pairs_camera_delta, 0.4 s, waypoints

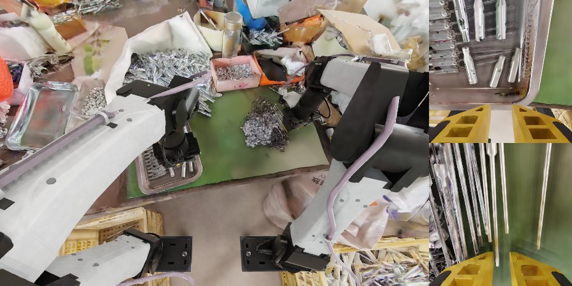R 269 -56 625, -1 45 89, 94 -30 16, 13. L -90 46 486, -1 43 90, 95 -27 14, 18. Camera 550, 0 -44 -90

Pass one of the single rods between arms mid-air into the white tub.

R: position x=+1 y=+3 z=+1 rotation rx=-0.5 ry=-0.3 rz=-0.1 grip=-12 | L: grip=-1
